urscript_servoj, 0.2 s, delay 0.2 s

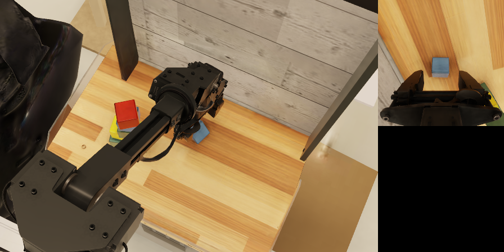R joints -6 17 16 3 56 -78, 333 -30 56, 1 2 -100, -94 34 0, 48. Camera 78 -127 764, 32 14 -94, 41 -91 0
servoj([-0.1067, 0.3031, 0.2852, 0.0568, 0.9695, -1.3631])
rq_move(18)

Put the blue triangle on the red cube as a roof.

servoj([-0.0959, 0.3108, 0.2852, 0.0362, 0.9568, -1.3476])
rq_move(13)
